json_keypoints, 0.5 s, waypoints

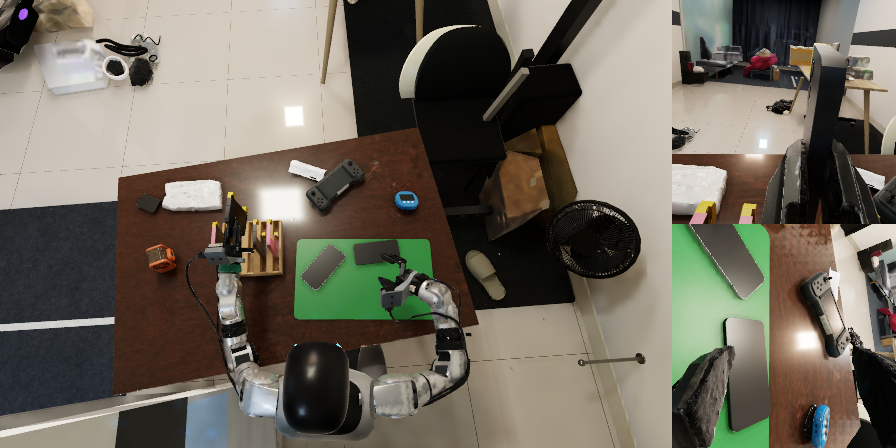R 313 -151 151, 52 72 -46, 69 -4 73, 74. L 416 256 244, 98 -3 20, -4 -100 2, 10. Camera 73 -29 1151, 35 1 -94, 0 -100 -1
{"right": {"points": [249.7, -236.8, 205.4, 280.3, -148.8, 116.3, 344.9, -152.3, 184.9]}, "left": {"points": [298.4, 259.8, 220.2, 415.4, 240.6, 244.2, 416.5, 271.0, 243.7]}}

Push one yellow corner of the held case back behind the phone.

{"right": {"points": [254.6, -241.9, 213.0, 268.4, -138.5, 136.8, 338.5, -144.4, 201.5]}, "left": {"points": [288.8, 256.2, 265.5, 401.4, 217.8, 284.6, 406.6, 236.8, 281.4]}}
